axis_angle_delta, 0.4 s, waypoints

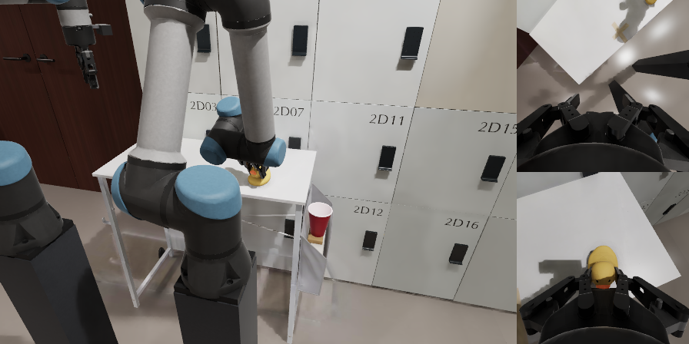R 466 -220 46, 38 -17 -91, -38 -92 1, 41. L 333 246 356, -2 0 -100, -66 -75 2, 85. Camera -460 -460 576, 85 22 -48, 24 -97 -1

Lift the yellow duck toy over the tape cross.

right position: 0.3 2.3 4.5; rotation: -0.10 0.06 -0.99 15.2; gripper: 0.1
